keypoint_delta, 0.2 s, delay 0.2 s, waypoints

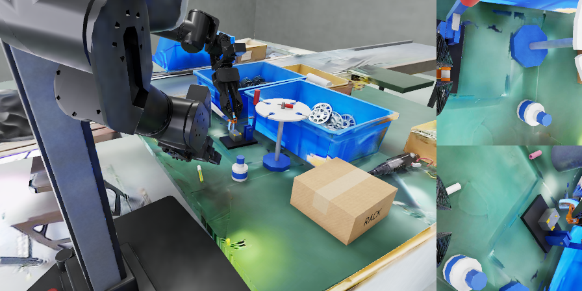R -23 452 695, 25 71 66, 94 0 -35, 24. L 55 419 916, 21 81 -54, -89 -8 -46, 15. Camera 523, 0 50 86, 100 0 0

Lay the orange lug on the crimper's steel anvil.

R500500500505500498497500501 L512524497509515524483509508
